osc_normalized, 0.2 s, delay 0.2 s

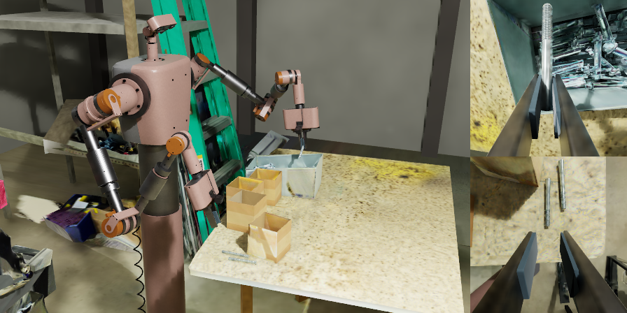R 392 -346 112, 35 1 -93, 3 -100 1, 21. L 538 274 191, 16 -12 -98, -98 8 -17, 9. Camera 948 -1676 862, -32 88 -34, 94 34 0

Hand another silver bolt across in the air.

[0.002, 0.001, 0.003, 0.000, 0.000, 0.000, 0.48, 0.000, 0.000, 0.000, 0.000, 0.000, 0.000, 1.00]
